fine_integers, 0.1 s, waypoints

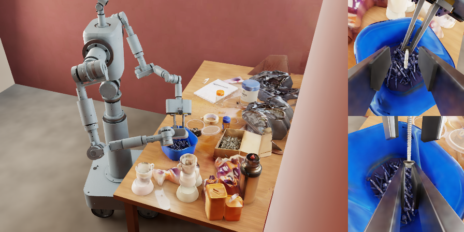R 400 -250 116, 21 68 -70, 98 -13 17, 9. L 404 -204 151, 3 -71 -70, -98 -17 13, 42. Base. Camera 406 -1745 1294, -2 83 -56, 100 2 0
39987,-24958,11588,-18922,-17741,-9441,907,40359,-20442,15123,19257,-15306,6731,4247,0,0,0

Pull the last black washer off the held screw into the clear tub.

39796,-24955,11460,-18942,-17694,-9378,66,40150,-21768,13891,19192,-15251,6840,2610,0,0,0
